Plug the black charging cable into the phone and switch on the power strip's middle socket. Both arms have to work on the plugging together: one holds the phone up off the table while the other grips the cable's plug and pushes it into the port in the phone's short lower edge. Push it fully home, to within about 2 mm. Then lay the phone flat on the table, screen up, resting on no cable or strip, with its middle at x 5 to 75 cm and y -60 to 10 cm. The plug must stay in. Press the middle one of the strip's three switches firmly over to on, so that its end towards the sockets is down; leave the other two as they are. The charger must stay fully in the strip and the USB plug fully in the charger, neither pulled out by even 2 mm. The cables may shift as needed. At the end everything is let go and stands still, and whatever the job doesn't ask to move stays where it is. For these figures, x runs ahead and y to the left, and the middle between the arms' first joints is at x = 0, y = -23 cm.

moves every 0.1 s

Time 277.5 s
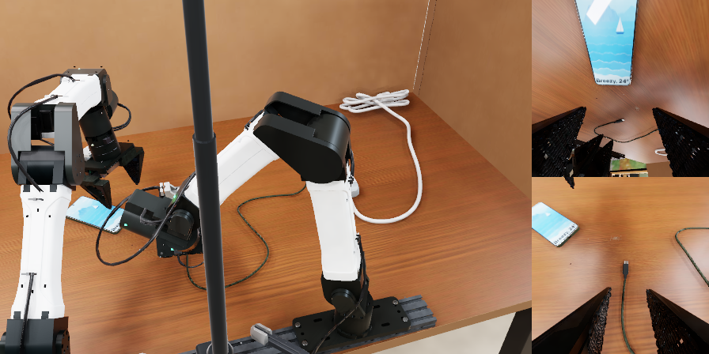C537 R463696456496573568599496511044 L427686484521597491542499591088

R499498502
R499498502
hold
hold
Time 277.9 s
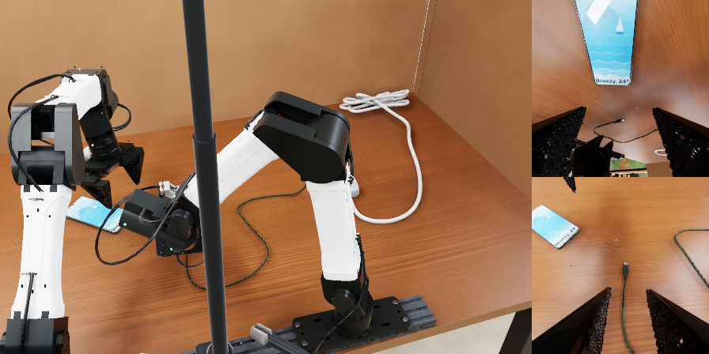C537 R463696456496572569599496510044 L427686484521597491542499591088

hold
hold
R499504507500501500500 L491500501
R499507514 L482500503
R499514522499502499489 L469500504500499500500
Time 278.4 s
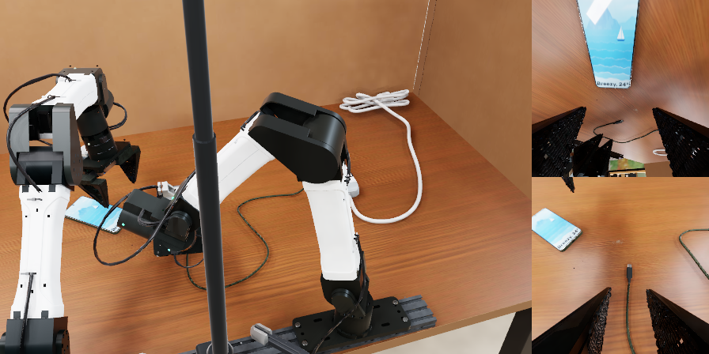C537 R461697458495571570600498509041 L424686485521597492540499592088

R502519528499503498489 L461501505
R502516522498502497495 L469501503
R503519514498500496500 L479503502500502501500
R501520509498498498500 L488504501500503501500
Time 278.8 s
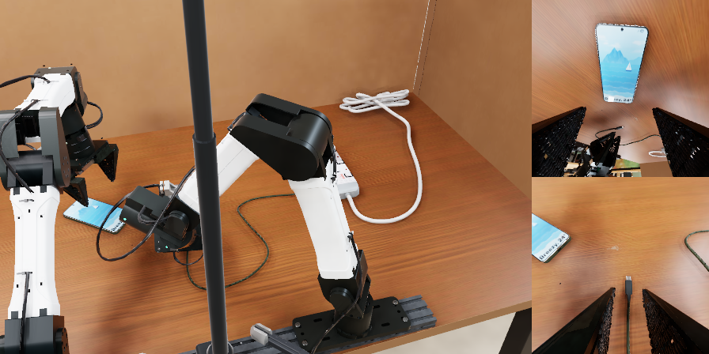C537 R461701464498571571600497506033 L414686487522597492536499593088

R502521508497498498500 L495506500500504501500
R507520505497498496500 L497507498500504501500
R508515502497499496500 L498507498500503501500
R509511500497499496500 L499509496
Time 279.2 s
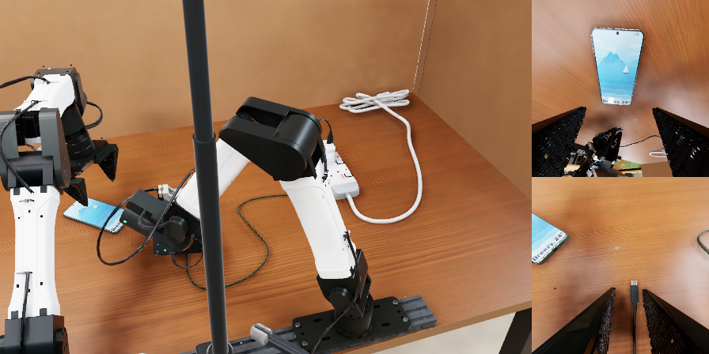C537 R459705467497570571600498506033 L414687488522597493538498593088

R509509500497499497500 L500511493498502500500
R509508500497499497500 L500511492497502500500
R509508500497499497500 L500509493498502500500
R509508500497499497500 L500508494
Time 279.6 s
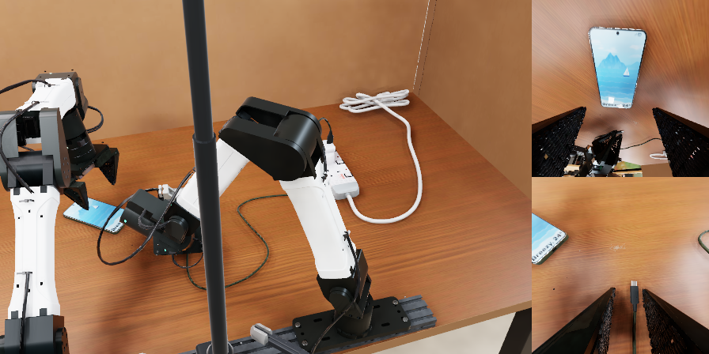C537 R459706467497571571600498507033 L414690488522597493538498593088

R509508499497499497500 L500512493498502501500
R507507498498499498500 L500514493498502501500
R505504498 L501519492498502501500
R502502499 L502522491498503501500
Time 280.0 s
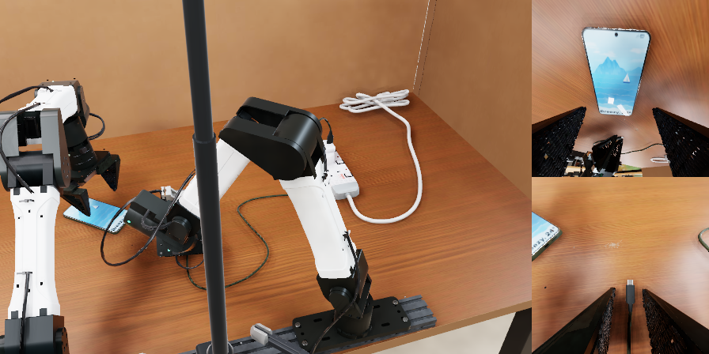C537 R461707467497572570600497507033 L414695488522597493538498593088

R503502499 L503517491498503501500
R502502499 L503513492498502501500
R503502499 L503511493
R502502499 L504512492498503500500
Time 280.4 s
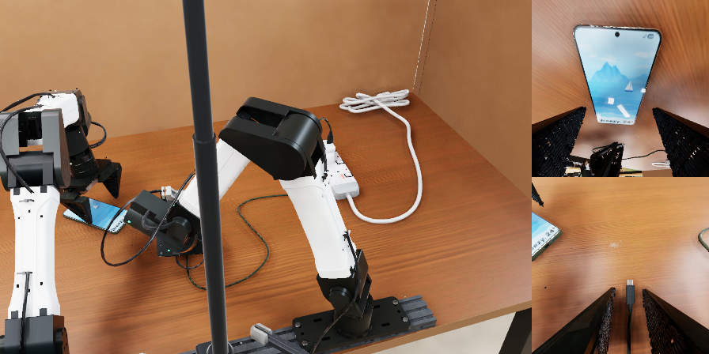C537 R461707467497571570600497507033 L414699488522597493538498593088

R502502499 L504512492498502500500
R502501499 L504511492498502501500
R502501498 L504511491498503501500
R502501499 L504511491498502501500
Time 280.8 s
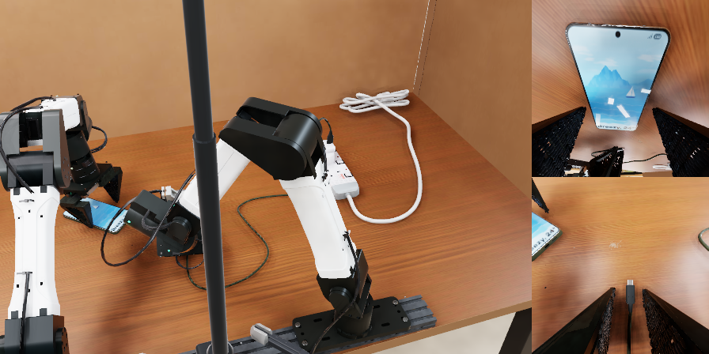C537 R461707467497571570600497507033 L414702487522597493538498593088

R502501499 L504511492498502501500
R501501499 L504508492498502501500
L503506492498502501500
L503505492498502500500
